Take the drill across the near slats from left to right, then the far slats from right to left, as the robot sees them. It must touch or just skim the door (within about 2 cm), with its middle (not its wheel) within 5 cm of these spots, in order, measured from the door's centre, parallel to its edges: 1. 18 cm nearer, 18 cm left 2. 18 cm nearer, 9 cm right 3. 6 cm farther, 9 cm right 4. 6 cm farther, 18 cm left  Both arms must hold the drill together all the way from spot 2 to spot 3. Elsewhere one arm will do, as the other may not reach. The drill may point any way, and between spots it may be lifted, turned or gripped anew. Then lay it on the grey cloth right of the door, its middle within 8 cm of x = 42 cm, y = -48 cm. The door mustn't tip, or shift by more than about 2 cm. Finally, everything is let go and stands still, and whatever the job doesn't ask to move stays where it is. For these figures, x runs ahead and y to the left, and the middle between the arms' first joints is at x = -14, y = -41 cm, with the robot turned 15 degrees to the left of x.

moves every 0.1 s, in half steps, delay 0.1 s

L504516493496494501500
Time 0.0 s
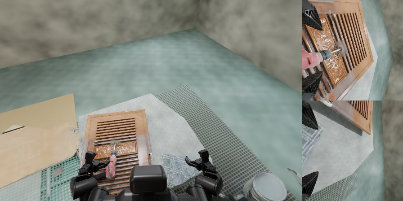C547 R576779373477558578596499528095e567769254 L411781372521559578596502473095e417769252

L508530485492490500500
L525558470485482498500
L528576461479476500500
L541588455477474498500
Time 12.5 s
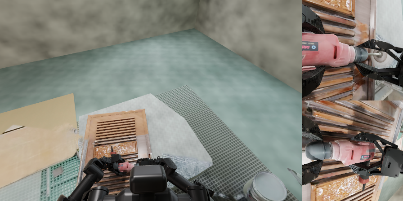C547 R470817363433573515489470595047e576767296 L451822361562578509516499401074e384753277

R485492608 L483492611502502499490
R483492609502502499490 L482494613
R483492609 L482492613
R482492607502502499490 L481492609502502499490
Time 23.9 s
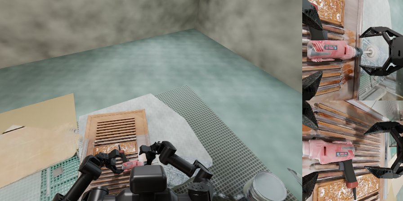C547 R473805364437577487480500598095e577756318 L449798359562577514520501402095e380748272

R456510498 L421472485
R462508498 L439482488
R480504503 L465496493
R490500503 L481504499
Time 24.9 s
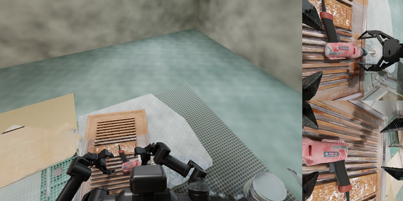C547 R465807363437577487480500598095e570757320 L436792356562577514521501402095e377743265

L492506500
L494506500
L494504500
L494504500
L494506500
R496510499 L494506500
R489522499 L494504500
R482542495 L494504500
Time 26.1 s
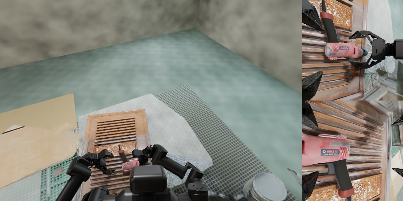C547 R459818364437577488480499598095e565760318 L436792356562577514521501402095e377743265

R483538490 L494506500
R493522496 L494506500
R496508493 L494504500
R499502496 L494504500
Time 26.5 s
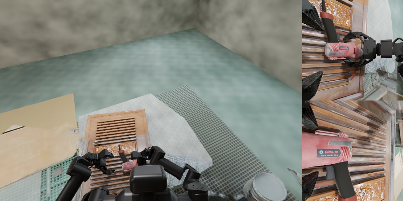C547 R457824363437576487480500598095e562761318 L436792356562577514521501402095e377743265

R499500496 L493506498
R499500496 L493506498
R499502496 L494506500
R499502496 L494504500
R499500496 L494504500
R499500496 L494504500
R499500496 L494504500
R499502496 L494504500
R499502496 L494504500
L496504499
L496502501
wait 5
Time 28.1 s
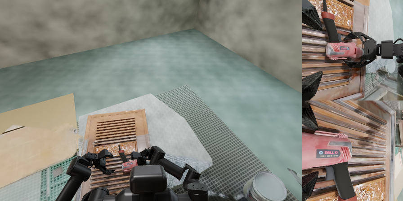C547 R457825362437576487480500598095e562761318 L435792356561578514521501402095e376742265

hold
R500500500500500500460
R500500500500500500460
R500500500500500500460
R501500502502500499460
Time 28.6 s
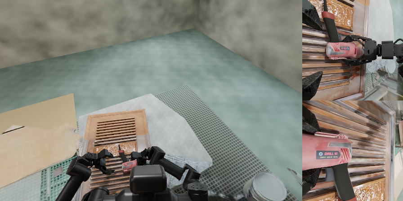C547 R457824362437576486479501598074e562761318 L435792356561578514521500402095e376742265

R501500502502500499460
R502500501502500499460
R501488502
R501478502
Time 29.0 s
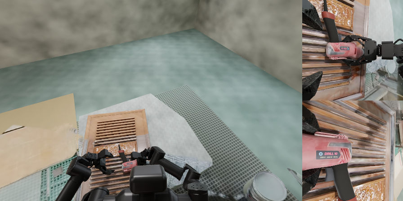C547 R457825362437576487480500598074e562761318 L435792356561578514521500402095e376742265

R503468503
R502456508501500502490
R509454518503502503490
R518456526504506505490
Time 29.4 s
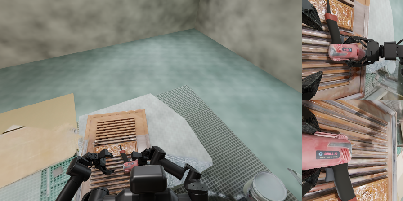C547 R459823361439578486481502598074e564760318 L435792356561578514521500402095e376742265

R527466528503506503490
R525470524503506503490e531486508
R510474514e521488509
R499478513
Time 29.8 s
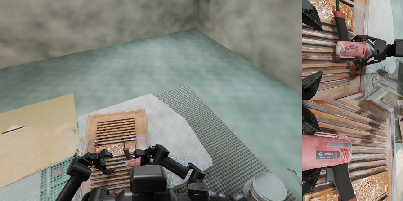C547 R465820365438578489486502599074e568759318 L435792356561578514521500402095e376742265

R490478509
R490478507504498505490
R490478507504498505490
R490478507
R490478507
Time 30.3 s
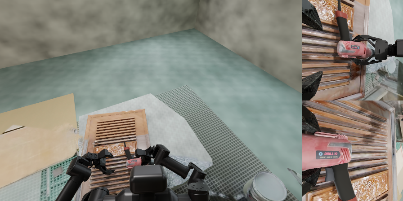C547 R466820365438578490486502599074e570759318 L435792356561578514521500402095e376742265

R490478507
R491484507
R495490505
R497494503
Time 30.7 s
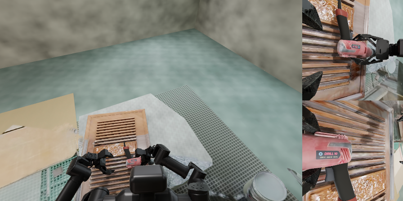C547 R465818366437577490486501599074e570759318 L435792356561578514521500402095e376742265

R496494501
R496494501
R496496501
R496496501
R496496501
R499496502
R499496502
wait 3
R505498503
R512498507500502500490
R534500517499506498490
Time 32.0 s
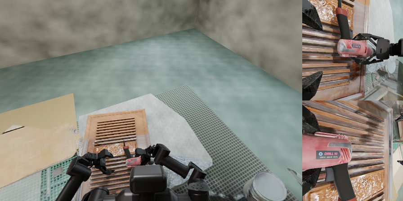C547 R465817366436576491486500599074e570758318 L435792356561578514521500402095e376742265

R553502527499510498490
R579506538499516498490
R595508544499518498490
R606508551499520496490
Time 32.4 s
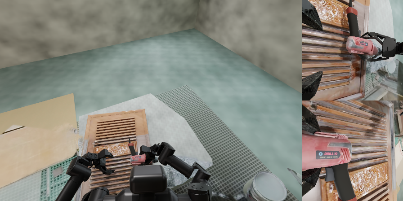C547 R476816372436577495493500600074e576757317 L435792356561578514521500402095e376742265

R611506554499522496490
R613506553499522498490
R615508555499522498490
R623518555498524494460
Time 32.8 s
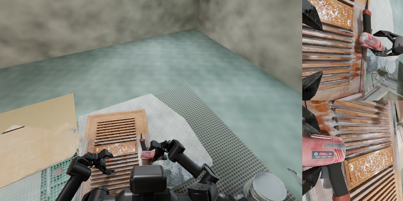C547 R495814384435576504506499600067e586755313 L435792356561578514521500402095e376742265

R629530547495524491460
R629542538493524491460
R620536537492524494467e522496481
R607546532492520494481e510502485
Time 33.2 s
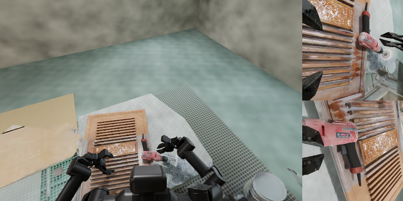C547 R516814396437576515520498598011e592752311 L435792356561578514521500402095e376742265

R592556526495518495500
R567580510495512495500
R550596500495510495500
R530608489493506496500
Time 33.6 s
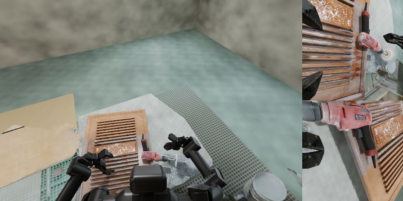C547 R530821404439576521529497596000e592752310 L435792356561578514521500402095e376742265

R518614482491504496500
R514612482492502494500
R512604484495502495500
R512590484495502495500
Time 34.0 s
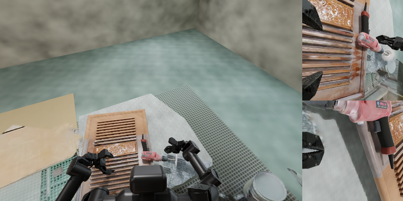C547 R531838404440577521531498595000e586755312 L435792356561578514521500402095e376742265

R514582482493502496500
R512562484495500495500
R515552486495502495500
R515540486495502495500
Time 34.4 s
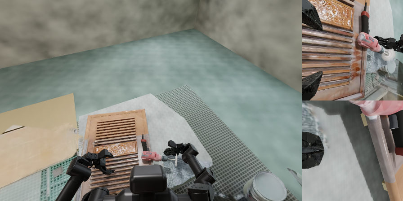C547 R531849404439577521531499595000e580757315 L435792356561578514521500402095e376742265

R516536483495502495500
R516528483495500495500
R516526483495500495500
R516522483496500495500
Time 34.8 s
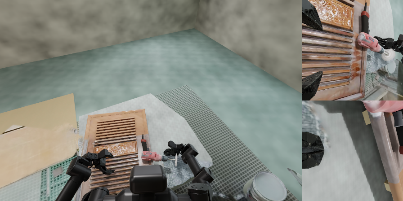C547 R531851404439577521531499595000e578757317 L435792356561578514521500402095e376742265

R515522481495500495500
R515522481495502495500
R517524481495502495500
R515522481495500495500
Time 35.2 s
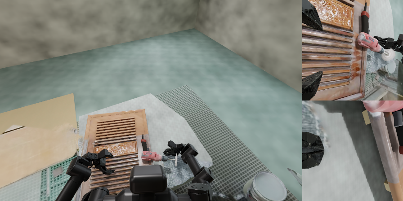C547 R531851404439577521531499595000e577757317 L435792356561578514521500402095e376742265

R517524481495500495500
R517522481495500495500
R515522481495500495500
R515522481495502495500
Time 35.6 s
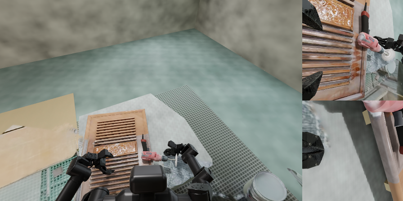C547 R531851404439577521531499595000e577757317 L435792356561578514521500402095e376742265

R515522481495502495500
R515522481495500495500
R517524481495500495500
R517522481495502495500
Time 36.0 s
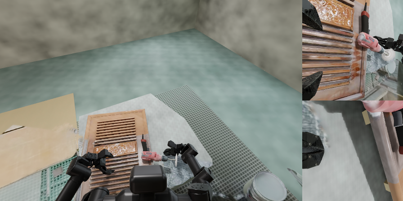C547 R531851404440577521531499595000e577757317 L435792356561578514521500402095e376742265

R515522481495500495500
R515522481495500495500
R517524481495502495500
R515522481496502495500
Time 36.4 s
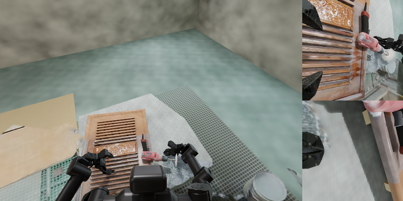C547 R531851404440577521531499595000e577757317 L435793356561578514521500402095e376742265

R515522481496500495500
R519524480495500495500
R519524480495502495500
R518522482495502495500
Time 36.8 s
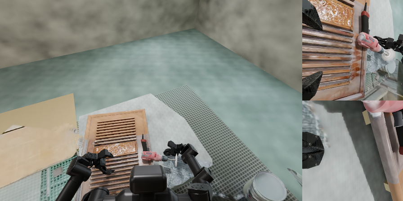C547 R531851404440577521531498595000e578757317 L435793356561578514521500402095e376742265

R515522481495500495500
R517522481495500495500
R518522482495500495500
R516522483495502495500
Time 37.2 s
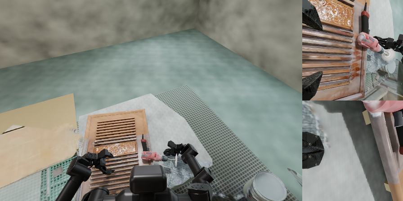C547 R531851404440577521531498595000e578757317 L435793356561578514521500402095e376742265

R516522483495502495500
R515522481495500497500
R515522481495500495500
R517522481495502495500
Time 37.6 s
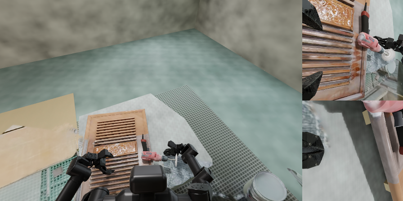C547 R531851404440577521531499595000e577757317 L435793356561578514521500402095e376742265

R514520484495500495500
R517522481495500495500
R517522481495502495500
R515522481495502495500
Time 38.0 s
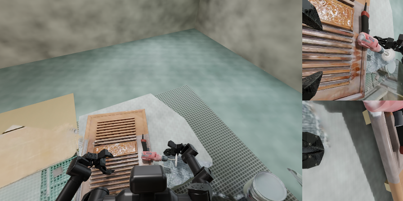C547 R531851404440577521531499595000e577757317 L435793356561578514521500402095e376742265

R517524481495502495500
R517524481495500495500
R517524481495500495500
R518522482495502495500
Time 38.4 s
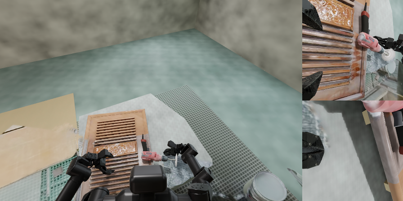C547 R531851404440577521531499595000e577757317 L435793356561578514521500402095e376742265

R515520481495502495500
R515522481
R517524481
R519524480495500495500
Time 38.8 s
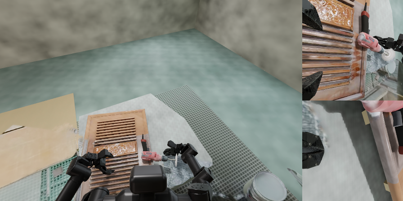C547 R531851404440577521531499595000e577757317 L435793356561578514521500402095e376742265

R517524481
R518522482495502495500
R515520481
R515522481
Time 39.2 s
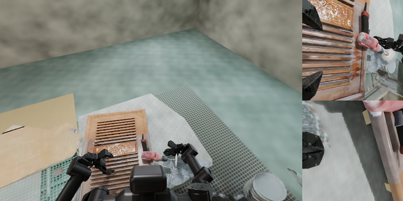C547 R531851404440577521531499595000e577757317 L435793356561578514521500402095e376742265

R517524481
R517524481495500495500
R517524481
R518522482
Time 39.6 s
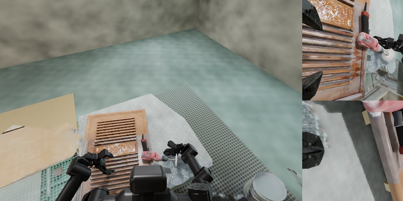C547 R531851404440577521531499595000e577757317 L435793356561578514521500402095e376742265

R515522481
R515522481
R512504497495502497540
R508488512495502497540
R512476528497500497540
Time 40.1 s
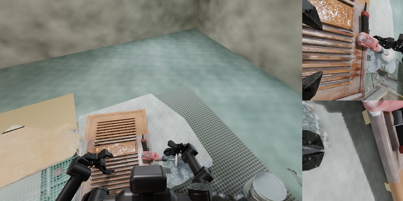C547 R531850405440577520531499595016e577756318 L435793356561578514521500402095e376742265

R519472530497500497540
R524462525496500495540
R522450521496500495540
R514430506497498497533
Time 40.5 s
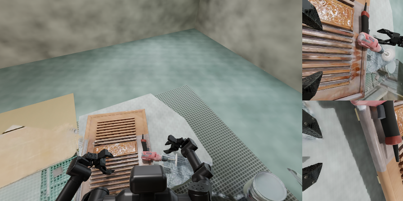C547 R531840413440577520530499595068e578753321 L435793356561578514521500402095e376742265

R509420489497498497520
R504412478497496497510
R505414472495496497500
R498420471497496497500
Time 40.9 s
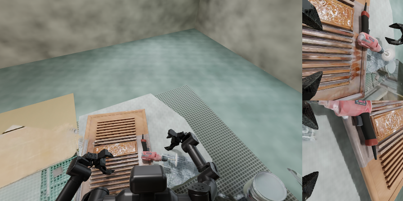C547 R529819413439577518527499596095e586750319 L435793356561578514521500402095e376742265

R493428469497496497500e523496485
R476456453497494497500e511506480
R463480442498492499500
R452514426495490497500
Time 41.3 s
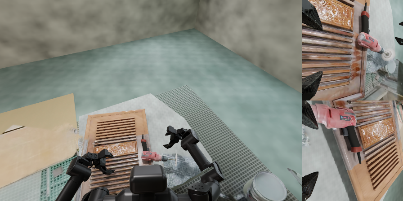C547 R524802408437576517523498597095e590749317 L435793356561578514521500402095e376742265

R451532422493490498500
R447546415493490498500
R445550416495492497500
R449550423495492497500
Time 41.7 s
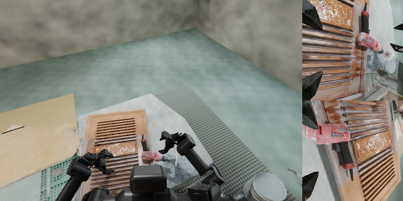C547 R512803395436576512515497599095e590752312 L435793356561578514521500402095e376742265

R457546429493492498500
R475538449493496498500
R487532462495498497500
R502530477495500495500
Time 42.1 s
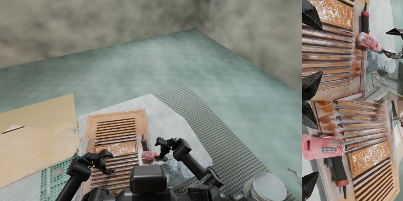C547 R502806385434575508510498599095e589755309 L435793356561578514521500402095e376742265

R508528483495500495500
R511524489495502495500
R512524490495502495500
R512524490495502495500
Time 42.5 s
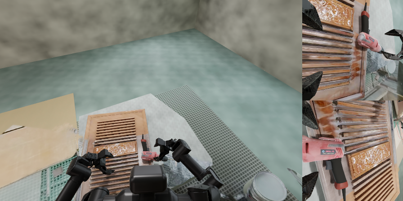C547 R501807384434575508510498600095e589756309 L435793356561578514521500402095e376742265

R509522489
R511522489495502497500
R512524490
R511524489495502495500
R511524489495502495500
R511524489495502495500
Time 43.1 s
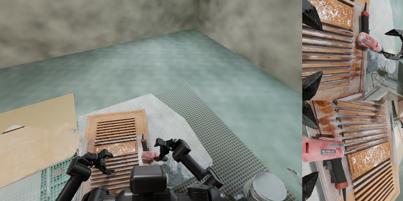C547 R502807384434575508510498599095e589756308 L435793356561578514521500402095e376742265

R509522489
R509522489
R510522491
R510522491
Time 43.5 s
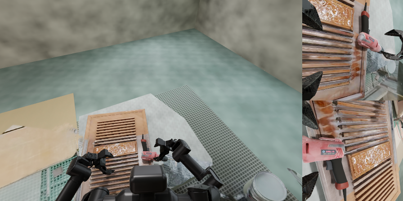C547 R501807384435575508510499599095e588756308 L435793356561578514521500402095e376742265

R510522491
R512522490
R512522490
R507532490
R506540490
R501556489495500495500
R499570488495500495500
R494578487494502493500
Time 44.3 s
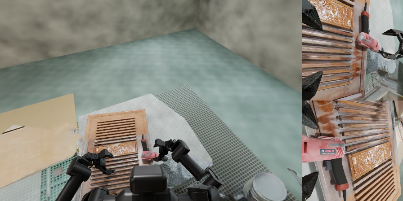C547 R500811385435575508509498600095e587757309 L435793356561578514521500402095e376742265

R494578485492502494500
R493576483492502494500
R496574485494502493500
R498564484495500495500
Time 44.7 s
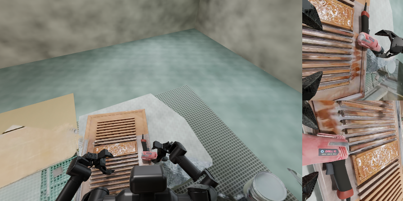C547 R497821385436576507510499600095e583759309 L435793356561578514521500402095e376742265

R501556483495500495500
R510542485495502495500
R510530485495502495500
R513526486495502495500
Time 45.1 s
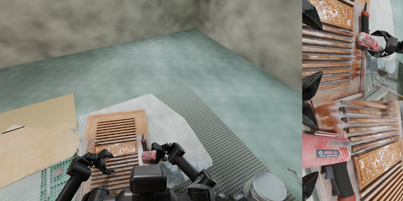C547 R495826385436576507509499600095e580760309 L435793356561578514521500402095e376742265

R513526486495502495500
R515526486495502495500
R515526486495502495500
R513526486495502495500
R513526486495502495500
R515526486495502495500
R515526487496502495500
R515526487496502495500
R515524486495500495500
R515524486495500495500
R515524486495502495500
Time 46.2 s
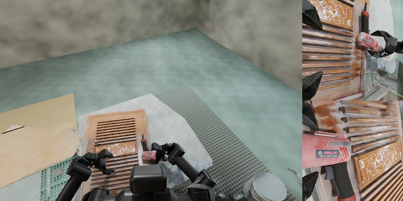C547 R495827385436576507510499600095e580760309 L435793356561578514521500402095e376742265

R513524488495502495500
R513524486496502495500
R513524486496500495460
R513524486495500495460
R515526486495502495460
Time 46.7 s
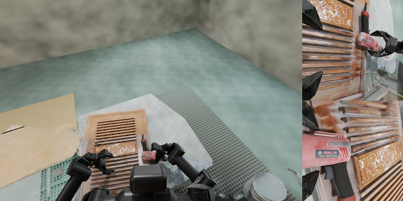C547 R495827384436576506509500600083e580760309 L435793356561578514521500402095e376742265

R516524489496502495460
R516524489496502495460
R514524490496502495460
R514524490496502495460
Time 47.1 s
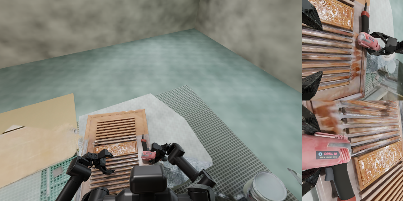C547 R495827384436576506509500600074e580760309 L435793356561578514521500402095e376742265

R514516490496502495490
R514508490496502495490
R514496490
R510486493
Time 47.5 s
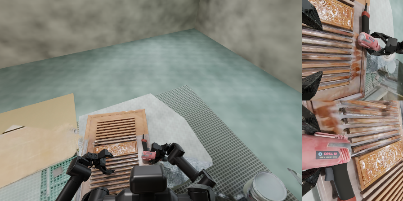C547 R496827384437577506510501599074e580760309 L435793356561578514521500402095e376742265

R505476496
R504468501
R507468504
R509470504
